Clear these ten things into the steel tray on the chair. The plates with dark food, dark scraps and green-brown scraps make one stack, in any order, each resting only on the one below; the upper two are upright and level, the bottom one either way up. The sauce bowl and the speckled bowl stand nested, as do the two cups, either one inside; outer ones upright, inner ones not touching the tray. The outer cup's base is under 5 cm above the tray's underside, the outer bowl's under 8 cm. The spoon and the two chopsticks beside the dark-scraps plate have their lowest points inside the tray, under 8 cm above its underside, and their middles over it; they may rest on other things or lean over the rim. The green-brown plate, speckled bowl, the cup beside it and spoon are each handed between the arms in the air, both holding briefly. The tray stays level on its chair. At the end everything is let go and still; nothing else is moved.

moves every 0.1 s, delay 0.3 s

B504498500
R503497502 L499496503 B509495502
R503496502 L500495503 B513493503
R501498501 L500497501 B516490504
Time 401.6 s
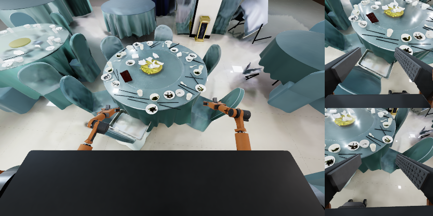C557 R599691389500569573600500501072e603647252 L400699380499566575600499502073e396649240 E500558

L500497501 B517490504
L500497502 B517489504
L500498501 B517489505
B517489505
B517489505
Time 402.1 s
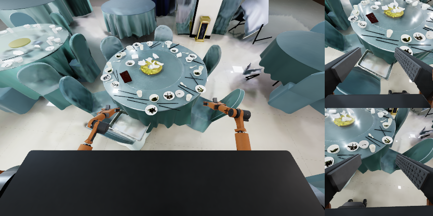C558 R596692389499569573600500502072e602648252 L398699377498566575600500504073e396650237 E500558

B517490505
B517490505
B517490505
B517490505
B517489505
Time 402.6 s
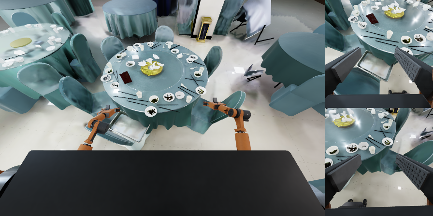C557 R597692390499569573600500501072e602647253 L398699379498566575600500503073e396650239 E500558

B517489504
B517489505
B517489505
B516490505
B516490505
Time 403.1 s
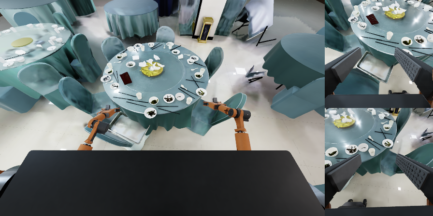C557 R600692391499569573600500502072e606648254 L402699378497566575600500504073e400650238 E500558

B516490504
B517489504
B517489505
B517489505
B517489505
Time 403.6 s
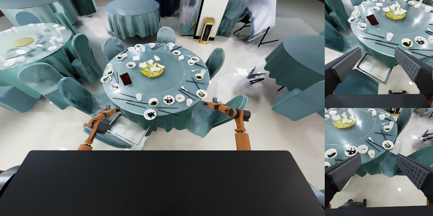C558 R595690390499569573600500502072e601646253 L396697378497566575600500504073e395648237 E500558

B517490505
B517490505
B517490505
B517489505
B517489504
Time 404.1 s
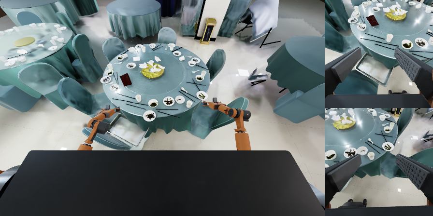C557 R596693386499569573600500501072e601648249 L397700375498566575600500503073e395651235 E500558

B517489504
B517489505
B517490505
B517490505
B517490505
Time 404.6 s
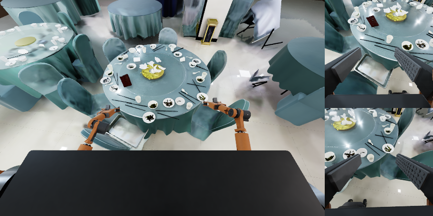C557 R603689392499569573600500501072e608645255 L404697382498566575600500503073e402647241 E500558

B516489505
B516489505
B516489504
B517489504
B517489505
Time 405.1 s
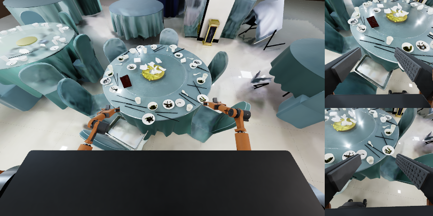C557 R599689388499569573600500501072e604645251 L400696377498566575600500503073e398647237 E500558

B517489505
B517490505
B517490505
B517490505
B517489505
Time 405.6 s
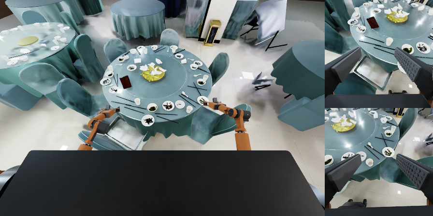C557 R600692393499569573600500502072e605647256 L401699382498566575600500503073e399650242 E500558

B517489505
B517489505
B517489504
B516490504
B516490505
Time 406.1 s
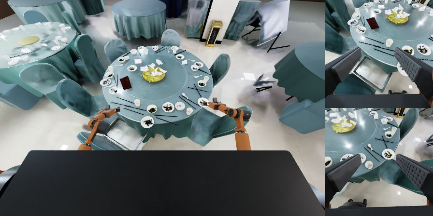C557 R600694391500569573600500500072e604649254 L401701382499566575600500502073e397652242 E500558

B516490505
B517489505
B517489505
B517489505
B517489505
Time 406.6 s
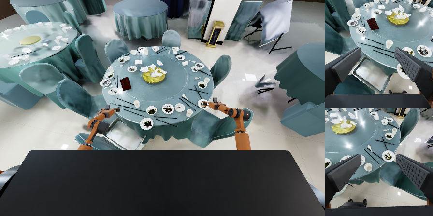C557 R599695387500569573600500501072e604650250 L400702376498566575600500503073e398653236 E500558

B517489505
B517489504
B517489504
B517490504
B517490505
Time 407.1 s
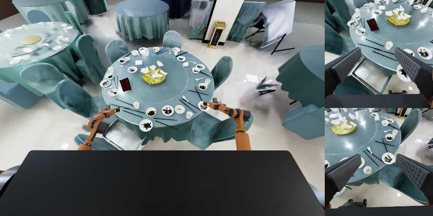C558 R601692391500569573600500501072e606647254 L402699380498566575600500503073e400650240 E500558

B516490505
B516489505
B516489505
B517489505
B517489505
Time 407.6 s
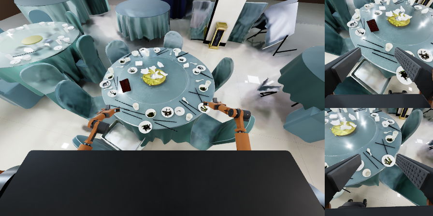C557 R602690386500569573600500500072e605645249 L403697378499566575600500502073e399648238 E500558

B517489505
B517489505
B517490504
B517490505
B517490505
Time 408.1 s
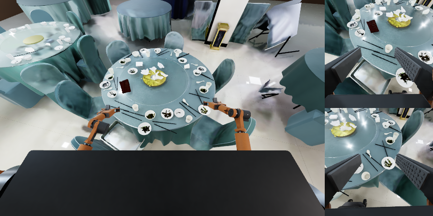C558 R597694392499569573600500502072e602649255 L398701380498566575600500504073e396652240 E500558

B516489505
B516489505
B516489505
B517489504
B517489504
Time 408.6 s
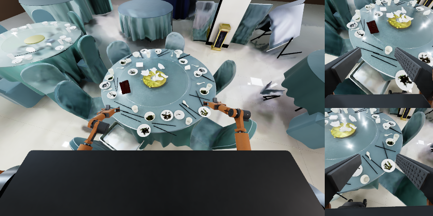C557 R598692388499569573600500502072e604647251 L400699376498566575600500504073e398650236 E500558

B517489505
B517489505
B517490505
B516490505
B516490505
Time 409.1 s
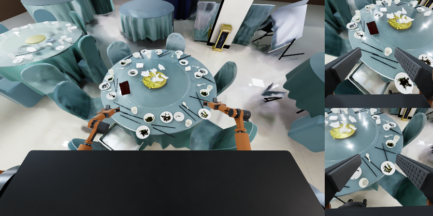C558 R598693388499569573600500501072e603648251 L400700377498566575600500503073e397651237 E500558

B516489505
B517489505
B517489504
B517489504
B517489505
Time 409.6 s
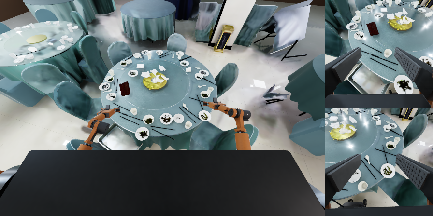C558 R602690388500569573600500501072e606646251 L403698379499566575600500502073e400648239 E500558

B517489505
B517490505
B517490505
B516490505
B516489505
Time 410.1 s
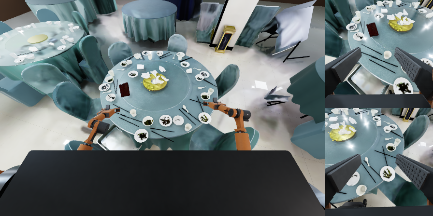C558 R601692388499569573600500501072e606647251 L403699377498566575600500503073e400650237 E500558

B516489505
B516489505
B517489505
B517489504
B517489504
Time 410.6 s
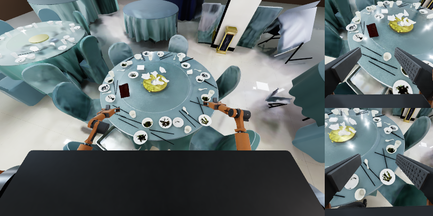C557 R603689389499569573600500502072e608645252 L404697377498566575600500504073e402647237 E500558

B517489504
B517489505
B516489505
B516490505
B516490505
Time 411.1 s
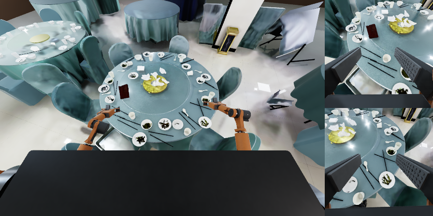C557 R596688388499569573600500502072e603644251 L398696375497566575600500504073e397646235 E500558

B517490505
B517489505
B517489505
B512491503
B508494502
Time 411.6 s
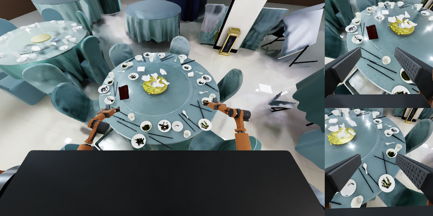C557 R599691390499569573600500502072e604647252 L400699378498566575600500503073e398649238 E500558

B504497501
hold
hold
hold
R494513503496498499460 L504505490501504504460
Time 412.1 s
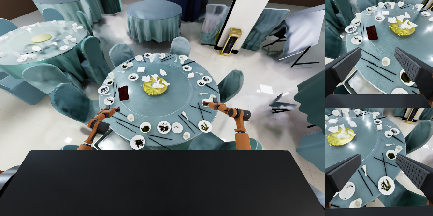C557 R598690392500569573600500501072e603646255 L399698381498566575600500503073e397648241 E500558

R487526506491496498460 L509511480501507509460
R485528508490496498468 L510514476500507510460
R485528508490496499487 L510513476501508509477
R484528508490496499500 L510513476501508509500
R484527508491496498500 L509513476501508510500
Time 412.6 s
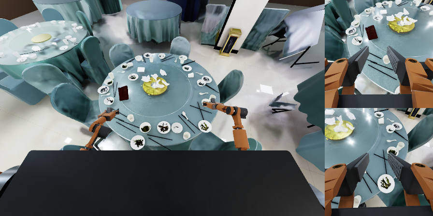C557 R596698393499575567600498504035e602645261 L401701376498565576600508496034e397648235 E500558

R487523507492497498500 L510513475501509511500
R490518506493498499500 L512515472501509512500
R493512504496498499500 L509512478501507509500
R493512504496498499500 L510512477501507508500
R491517504494497499500 L512514473501509511500
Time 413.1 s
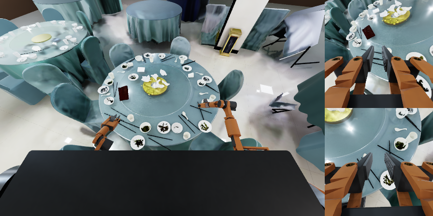C557 R589713396497585552599496511027e598640275 L407706363498562578594528481019e398647222 E500558

R492512504496498499500 L510513478500508509500
R492511505496498499500 L509512479501508509500
R491516504494498499500 L511513474502509511500
R493512504496498500500 L510512477501507508500
R492512505496498499500 L510512478501507509500
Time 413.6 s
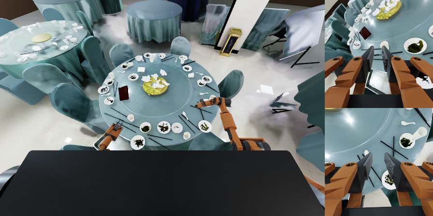C557 R585721398497590544599496516027e595636285 L413713351499560580584544468019e403645210 E500558

R492516505494498499500 L512514474501509512500
R492511505496498499500 L510512477500507508500e519492485
R492512505496498499500 L509511478501507508500e529490487
R491516505494497499500 L511514474501509512500
R493510506496499500500 L511513478500508509500
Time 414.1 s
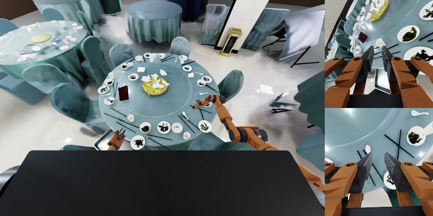C557 R581729400497594535598496520027e591626298 L419720338501558581568560457019e415640200 E500558

R492507508496499500500 L511512478501507508500
R491512505497498499500e484511513 L512513474502508511500e523508480
R494512505495498499500e490522508 L508511483501504504500e486522471
R497509504495499499500 L505510487499501500500e477525473
R496509505495499499500e495521507 L508512481500506507500e509516480
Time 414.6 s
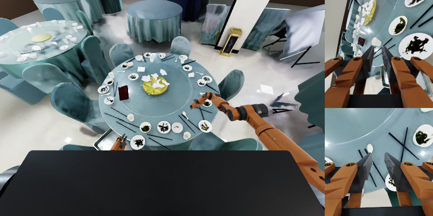C558 R575737402496596528597496525027e585613315 L424728324502556583546573449019e438637194 E500558

R495511504495498499500e496522507 L512516473501509510500e521510480
R496510504496499499500e499522506 L510514477501509511500e512512479
R496510504496499500500e499521507 L510515478501507509500e505514478
R495511504495499500500e498520507 L512519474501509511500e503513478
R496509503496499499500 L508515480501505506500e501515480
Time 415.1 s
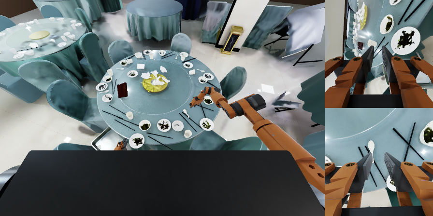C558 R583730397498598522597496526027e589608313 L436721311505556583529578445019e444630180 E500558

R496509503496499499500 L508516484501506507500e500517483
R495512504495499499500e498522506 L511522482501511512500e502518486
R495511502497498500500e502527504 L509530486500507508500e502523491
R497507503496499500500e509529503 L504519495500502503500e499524491
R498507503496500499500e513530503 L504520497500500500500e501525493
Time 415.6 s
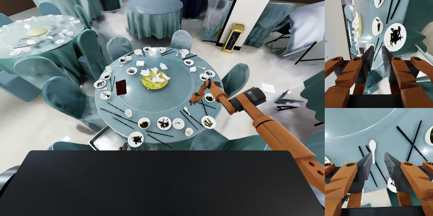C557 R574719400498599517596497528027e581602317 L435713302507555584504584445019e439620172 E500558

R498508503496499499500e512528503 L506527496501502502500e503527496
R499507502497499499500e512527503 L505521497e502525494
R498508502496499499500 L502516502e501526494
R497509501498499500500 L501517504e500528495
R498506503496500500500 L500510502e499524492
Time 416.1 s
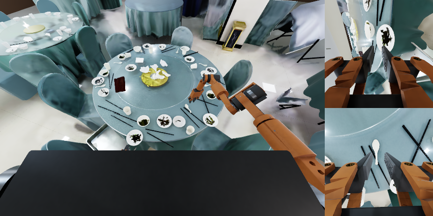C557 R574712402498599513595498531027e586603319 L442714300508555583495584446019e443620170 E500558

R499505503496500499500 L500509502e498524491
R498506502496499499500 L501512502e498525493
R497506502496499500500 L501511502e497526492
R498506502496500500500 L500509502e495525491
R499505502497500499500 L501508502e493525491
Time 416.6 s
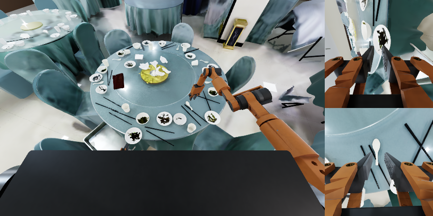C557 R567700403499599510595498531027e581599320 L436707302509555583495584446019e435616169 E500558

R498505502497500499500 L501507501e492525490
R498505502497500500500 L500507501e492525490
R498504501 L500507501e493526491
R499504501 L501507501e494526491
R499503501 L500505500e497517494
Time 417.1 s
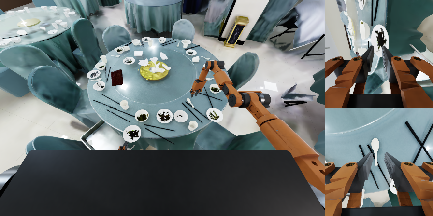C558 R570691403499600508595498532027e583596321 L439699302508554583496584446019e437615165 E500558

R499503501e495507501 L500503499e500509497
R499502501e497499501 L501502499
Re500496500 Le502497502
Le503496502
hold
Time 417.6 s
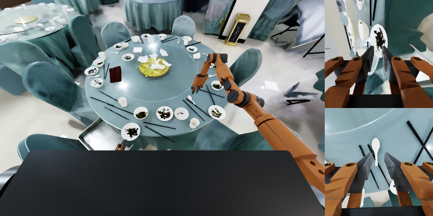C557 R570677403499600507595499532027e581589321 L440686302508554583495584446019e436609161 E500558

hold
hold
R500508495508500503500 L499514506
R501517489516499506500 L499528511
R499527478517500508500e480584435 L500525514
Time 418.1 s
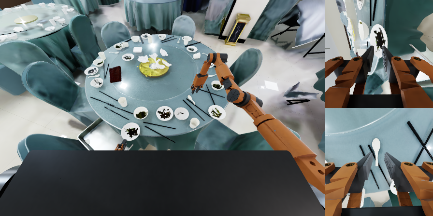C557 R570676403499600507595499532027e580591319 L440685301508554583495584446019e436609161 E500558

R499526481516500507500 L500519515
R501529489510500504500 L501514515e495516514
R501536493503501502500 L501510514e494515512
R501528497 L500505509
R502519498 L500501504
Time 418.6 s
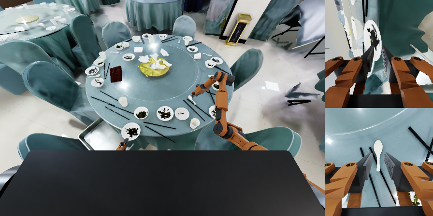C557 R570685398489594533594499533027e573620296 L440696308508555583496584446019e437616168 E500558

R501514499e508504498
R501511500e508503499
R502506500
R502502500
R501501500500500500472 L500500500499500500481
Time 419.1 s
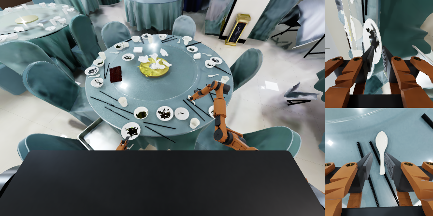C557 R568696398487593535594500534027e574625291 L440698311508554584495584446019e435619171 E500558

R501501500500500500472 L500500500499500500481
R501501500500500500484 L500500500500500500492
hold
hold
hold
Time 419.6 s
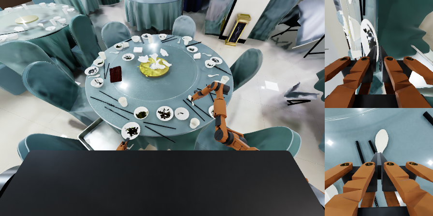C557 R568697398487593535594500534000e575625291 L441699310508555583495583445005e434619171 E500558

hold
hold
R500494500 L500495500
R501488500 L500489500
R500482500 L500488500
R500479499 L501490500
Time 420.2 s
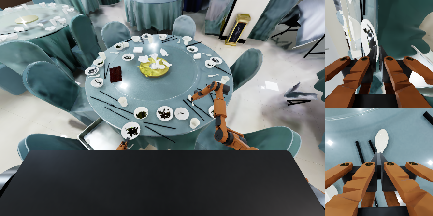C557 R568697398487593535594500534000e575625291 L440698310508555583495583445005e434619170 E500558

R500481500 L501492500e486502497
R499490500 L500496500e485503498
R500492500 L500497500
R500490500e506500502 L500496500
R500491500e507500503 L500495500
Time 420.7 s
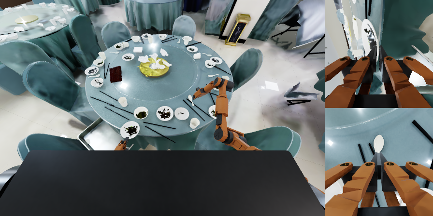C557 R570688397487593535594500533000e575624292 L440694310507556583496583444004e430619169 E500558

R498493500 L500496500e487503499
R500494500 L500498500e485504500
R499495500 L500498500
R500495500 L500498500
R500495500 L500498500
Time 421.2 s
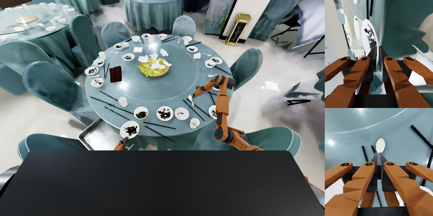C557 R569684397487593535594501534000e575624293 L440692310507556583496583444004e426620168 E500558

R500495500 L500498500e486504501
R500497500 L500498500e483505501
hold
Re505501501
Re505501501
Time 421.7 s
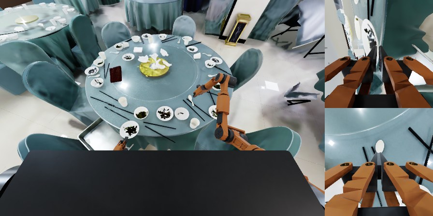C557 R569681397487593535594501534000e575624294 L440691309507556583496583444004e421621168 E500558

hold
hold
hold
hold
R500506499500504500538
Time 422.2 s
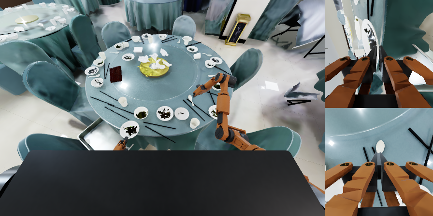C557 R569681397487593535594500534000e576624293 L440691310507556583495583444004e420621168 E500558

R501510499500507500538
R501510499500506500530
R500508499500505500511
R500506499499505500500
R501506499500504500500
R500506500500504499500
R500504500
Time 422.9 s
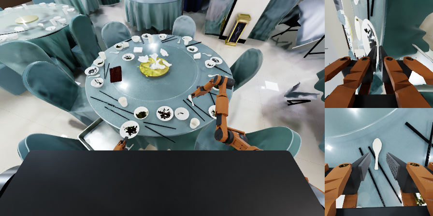C557 R570684397491593536597500523036e575625292 L440691310507556583495583444004e420621168 E500558

R500502500500501500500e506503499
R500503500500502500500e507504498
R500503499
hold
hold
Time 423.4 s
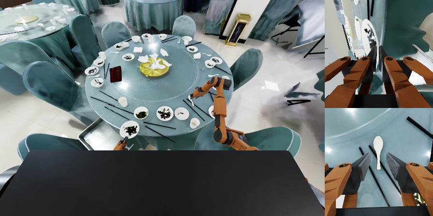C557 R569687397493593536598500518036e574625291 L440691310507556583495583444004e420621168 E500558

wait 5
R498502510500500500520
R497505517499500500520
R498503517499500500513
R498502514
R498502511
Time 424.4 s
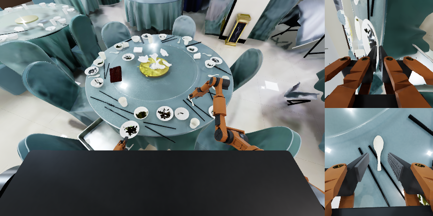C557 R568689399493593535598500518047e575624293 L440691310507556583495583444004e420621168 E500558

R498502509
R499502507
R500501506
R499501505499500500500
R499501505
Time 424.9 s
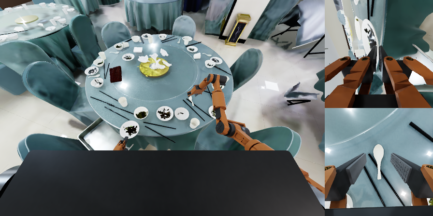C557 R567690405494594534598500518054e576619300 L440691310507556583495583444004e420621168 E500558

R500501506
R500501504
hold
hold
hold
